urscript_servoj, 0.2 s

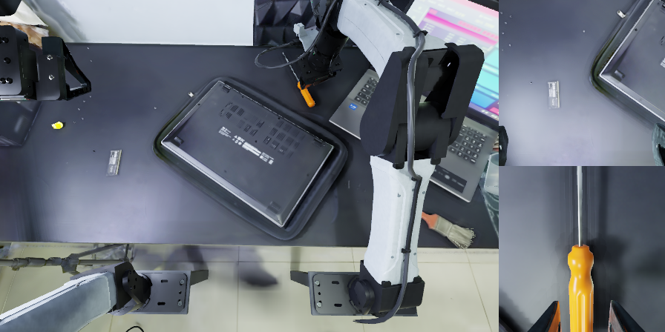R joints 8 140 126 -66 -2 -12, 508 -155 48, 16 6 -99, 35 -94 0, 33. L joints 13 77 98 -84 6 10, 274 277 303, 46 0 -89, 2 -100 2, 98. Camera 55 2 557, 38 0 -93, 1 -100 0
servoj([0.1369, 2.4434, 2.1933, -1.1559, -0.0365, -0.2143]) # right
rq_move(169) # right
servoj([0.2319, 1.3498, 1.7109, -1.4712, 0.1066, 0.1795]) # left
rq_move(0) # left

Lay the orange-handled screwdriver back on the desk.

servoj([0.1361, 2.4774, 2.4621, -1.4100, -0.0376, -0.2150]) # right
rq_move(167) # right
